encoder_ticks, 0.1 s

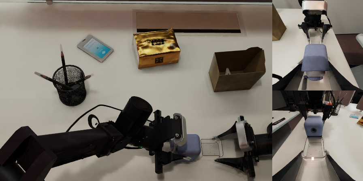R joints -15 137 86 -82 -64 -138, 340 -236 23, -7 94 -33, 100 7 -1, 55. L joints -41 124 76 9 39 29, 331 -130 52, 2 -88 -48, -100 -3 2, 57. Camera 27 4 866, 50 0 -87, 5 -100 3
1877,3609,3021,1117,1322,477,55,1583,3454,2913,2146,2491,2380,57

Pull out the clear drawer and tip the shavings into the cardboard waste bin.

1893,3614,3006,1146,1312,502,45,1583,3454,2913,2146,2491,2380,45
